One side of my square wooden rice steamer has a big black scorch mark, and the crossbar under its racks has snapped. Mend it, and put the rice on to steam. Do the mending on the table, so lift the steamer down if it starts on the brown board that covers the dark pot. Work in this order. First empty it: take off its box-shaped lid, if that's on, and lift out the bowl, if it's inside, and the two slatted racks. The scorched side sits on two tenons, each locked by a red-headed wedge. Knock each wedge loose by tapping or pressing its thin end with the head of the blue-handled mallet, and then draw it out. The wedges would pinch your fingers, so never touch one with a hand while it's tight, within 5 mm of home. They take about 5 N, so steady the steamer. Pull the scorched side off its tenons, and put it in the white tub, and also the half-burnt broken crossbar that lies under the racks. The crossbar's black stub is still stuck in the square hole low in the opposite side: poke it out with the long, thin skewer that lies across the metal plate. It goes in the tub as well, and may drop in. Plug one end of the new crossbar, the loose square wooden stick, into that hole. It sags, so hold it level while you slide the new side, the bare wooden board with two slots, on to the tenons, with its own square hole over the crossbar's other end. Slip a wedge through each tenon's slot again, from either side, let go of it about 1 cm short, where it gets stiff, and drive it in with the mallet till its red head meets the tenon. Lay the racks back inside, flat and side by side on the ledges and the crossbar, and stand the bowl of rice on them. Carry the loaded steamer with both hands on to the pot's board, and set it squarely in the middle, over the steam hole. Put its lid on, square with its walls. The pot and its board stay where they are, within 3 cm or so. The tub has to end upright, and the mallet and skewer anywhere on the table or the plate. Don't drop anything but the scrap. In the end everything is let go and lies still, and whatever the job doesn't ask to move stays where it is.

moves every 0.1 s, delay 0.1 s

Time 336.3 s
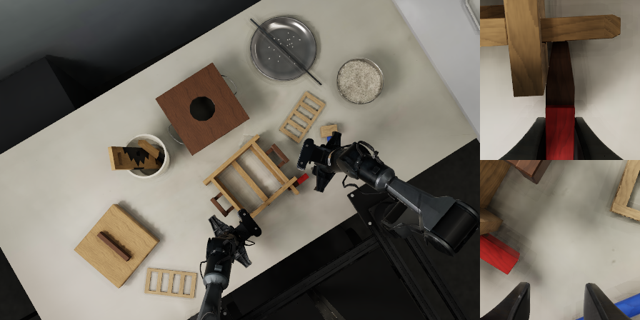C584 R552815282480598508535500594033 L494827229511599505562497421015

R514505511499525502500 L503496507
R515505510499525502500 L503496507
R515505510499525502500 L503495507
R515506510499525502500 L503495507
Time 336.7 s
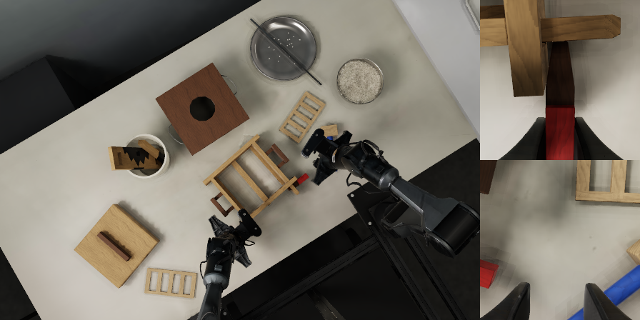C584 R554815286480597513559502581033 L494827229511599505562497421015

R515506510499524502500 L503496507
R516506510499524502500 L503496507
R516506510499524502500 L503496507
R516506510499525503500 L503496507
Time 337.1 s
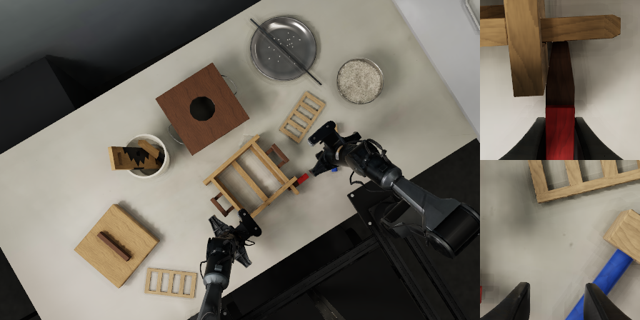C584 R557815290481597517579505562033 L494827229511599505562497421015

R516506510499525503500 L503496507
R516506509499523503500 L502496506
R515506507499520502500 L501496505
R513506506499516501500 L501497504
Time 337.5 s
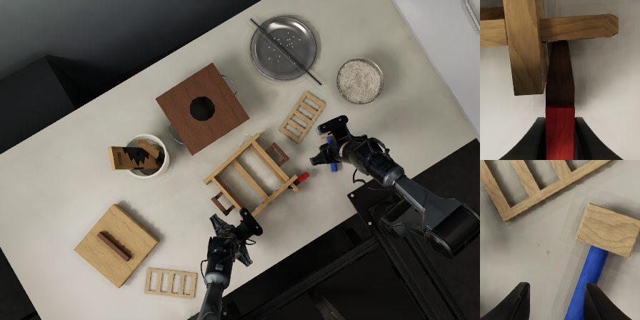C584 R560816293482596521592509538033 L495826230511599506561498421015

R513505505499515501500 L500498503
R513506505499515501500 L500498502
R513506505499515501500
R512506503499512500500 L500499502
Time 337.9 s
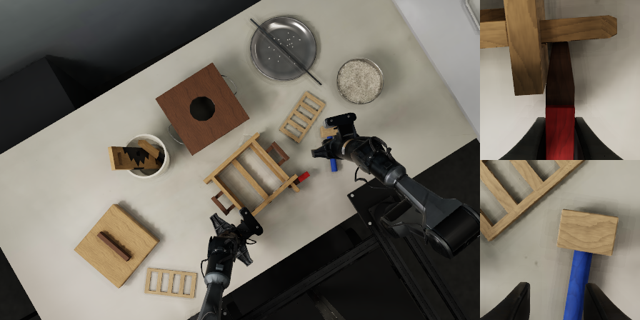C584 R562816296483596524597512522033 L495826230511599507561498421015

R510507500499507499500
R508507498499503499500 L500499501
R507507498 L500499501
R507507497 L500499502
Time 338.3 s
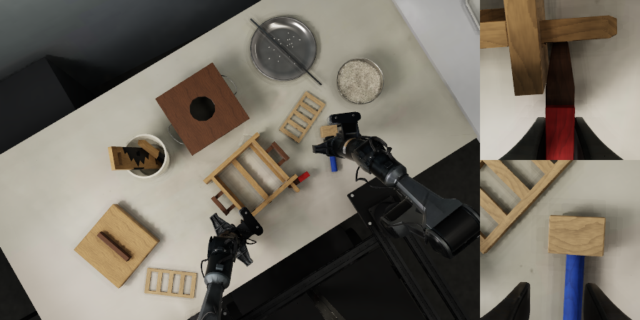C584 R563816297484595525598513514033 L495826230511599507561498421015

R507506497 L500499502
R507506497 L499499501
R507506497 L500499502
R507506497 L500499502
R507507497 L500499502
R505505498 L500499501
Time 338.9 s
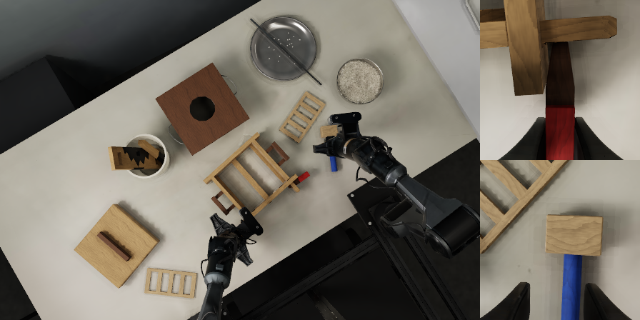C584 R564816297484595525598513513033 L495826230511599507561498421015

R503503499 L500499501
R502502499
R502502499 L500499502
R502502499 L499499501
R502502499
R502502499
R502502500
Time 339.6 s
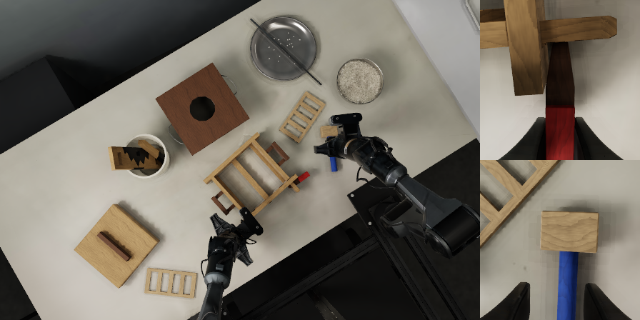C584 R564817296485596525598512513033 L495826230511599507561498421015

hold
hold
hold
hold
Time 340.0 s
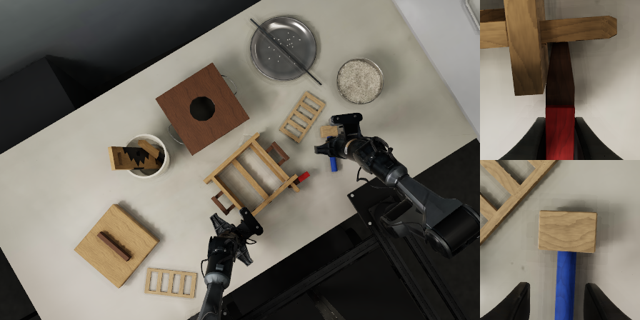C584 R565817296485596525598512513033 L495826230511599507561498421015

R500516499 L500499500501498499490
R499531499 L500498499501496499490
R499538499500501500500 L501498498501495499490
R498527499 L501500497500496500490
R497518500 L500500495500495500490
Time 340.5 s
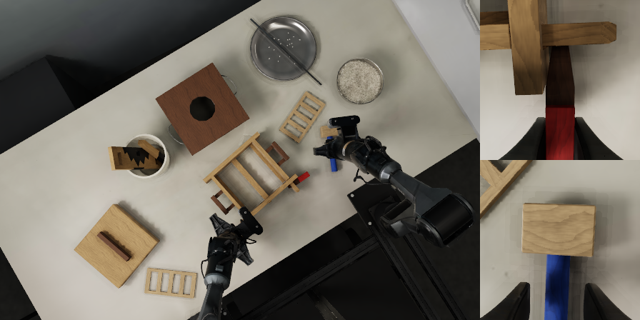C584 R566826296486596524599511513033 L495826231511599508564499423015

R496513500 L500500493500493500490
R497511500 L501500494500495500490
R498508499 L501500494
R498505498 L501500495
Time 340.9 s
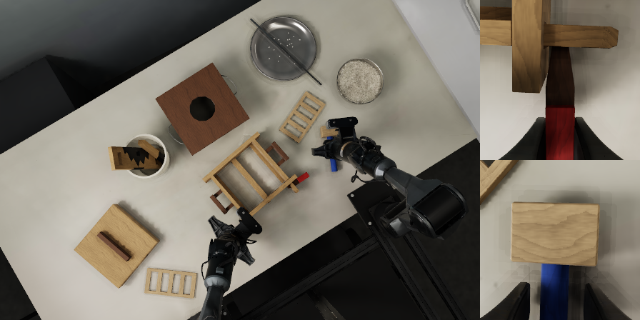C584 R565831297485596525599512512033 L495825230510599509568500427015

R498503498 L501500495
R498502498500500500475 L501501495
R499502498500500500475 L501500495
R499501498499500500488 L501500495
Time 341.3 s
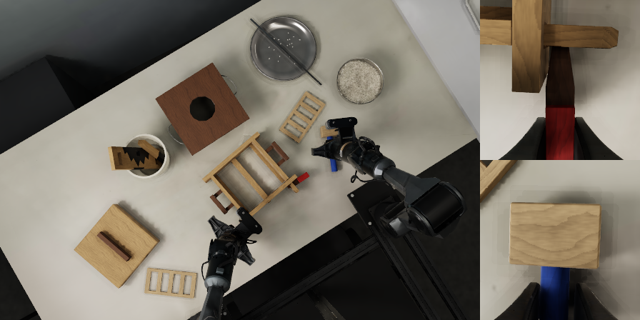C584 R565831297485595526599512512019 L495825230510599509569500427015

R499501497499500500493 L501501495
R499502497499500500493 L501501495
R499502497499500500493 L501501495
R499497498 L501501495
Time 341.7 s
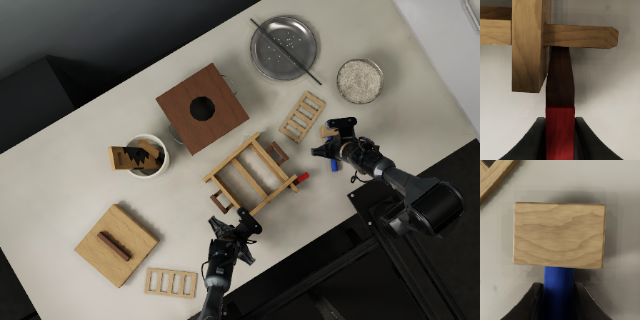C584 R565831297485595526598512513016 L495825230510599509569500427015

R500492498 L501501495
R500487498 L500500495
R499484499 L500500496
R498484502 L500500497
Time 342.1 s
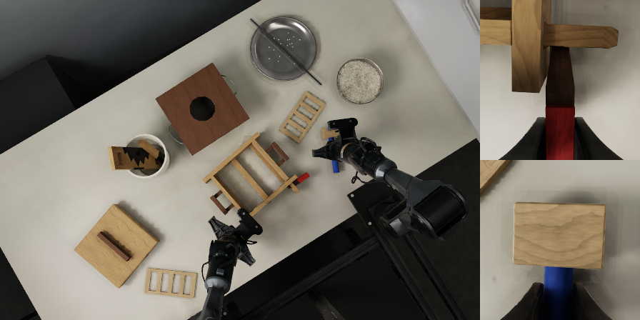C584 R566830296486596525598511513016 L495825230510599510569500427015

R497485504 L500501497
R497485504 L500501497
R496485503 L500501497
R496485503 L500501497
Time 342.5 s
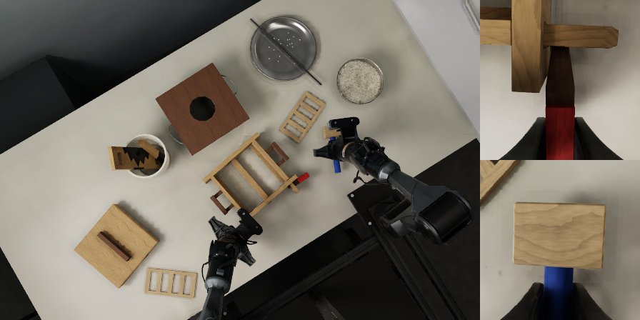C584 R566827296486596524598511513017 L495825230510599510569500427015

R496488503 L500501497
R496490503 L500501497
R496492503 L500501497
R496493503 L500500498
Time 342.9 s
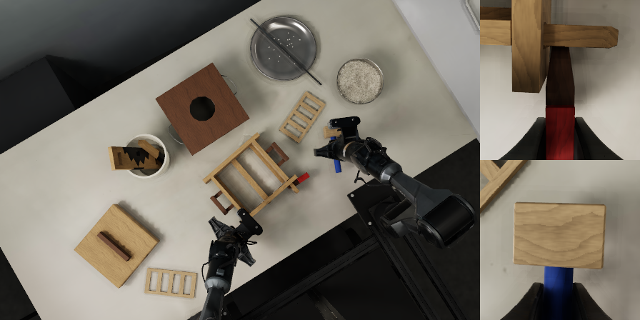C584 R566825295486596524599511513017 L495825230510599510569500427015

R496494504
R496494504
R497495503
R497496502
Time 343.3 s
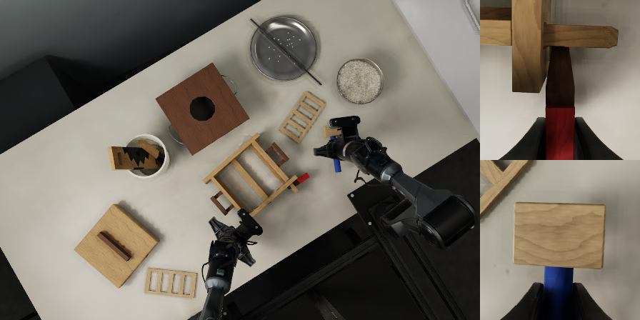C584 R566824296486596524598511513017 L495826230510599510568500427015

R498496502
R498496502
R497496502
R498496502
R498496502
R498496502
R498496502
R497496502
R497496502
R498496502 L499500501
R497496502 L499500502500502500490
R497496502 L500500503
R497496502 L502500504
R498496502 L503501505
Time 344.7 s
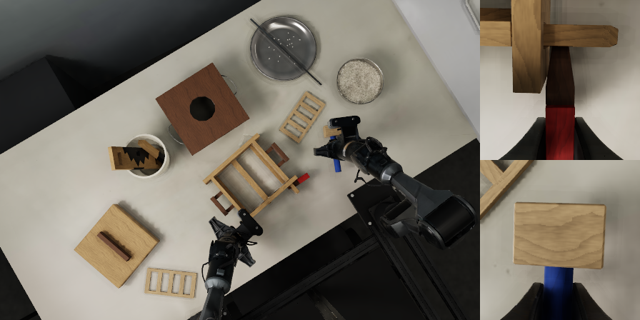C584 R566824296486596524598511513017 L495825230510599509567500426015

R497496502 L504502507
R497496502 L504503505
R497496502 L502502505
R498497502 L501501505
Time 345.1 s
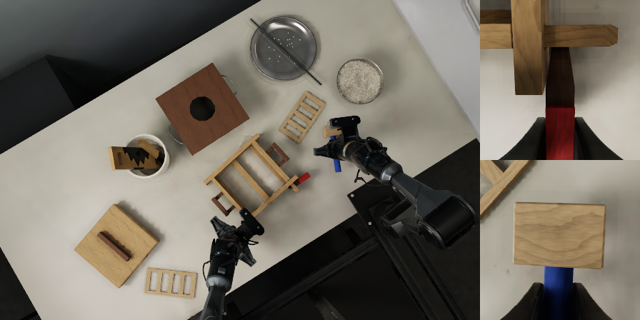C584 R566824296486596525598511513017 L496825230510599508567499425015

R497497502 L501501505
R497496502 L501501505
R498496502 L501501505
R497496502 L501501505
R497497502 L501501505
R498497502 L501501505
R497496502 L500501504
R497496502 L500501503
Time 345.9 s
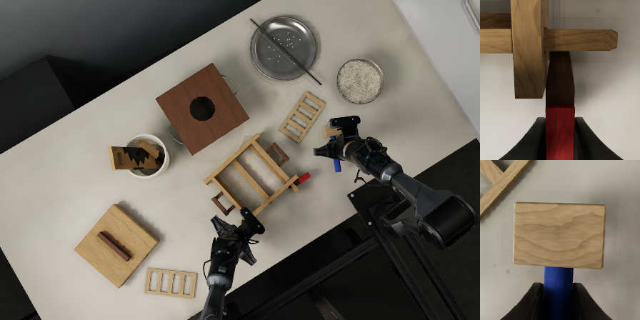C584 R566824296486596524598511513017 L496826230510599508567499425015

R497496502 L500501502
R497497502 L500501502
R497496502 L500501502
R498497501 L500501502
R498497501 L500501502
R498498501 L500501502
R498498501
